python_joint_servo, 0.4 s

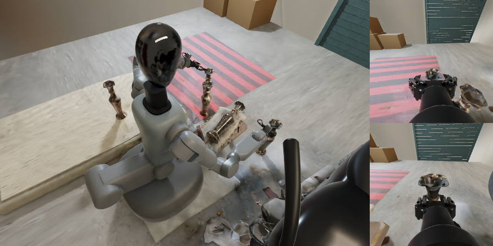R joints -23 76 8 52 23 -25 -1, 801 -216 292, 85 12 -51, 14 -99 1, 52. L joints -1 -22 46 -60 -82 12 10, 714 570 439, 86 -3 -50, -3 -100 0, 96. Camera -247 -588 1479, 35 53 -78, 84 -55 0
right.servo_j([-0.395, 1.320, 0.148, 0.903, 0.400, -0.438, -0.016])
right.gripper.move(0.052)
left.servo_j([-0.013, -0.381, 0.800, -1.047, -1.425, 0.216, 0.176])
left.gripper.move(0.096)

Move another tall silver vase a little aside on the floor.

right.servo_j([-0.443, 1.294, 0.168, 1.051, 0.416, -0.529, 0.014])
right.gripper.move(0.011)
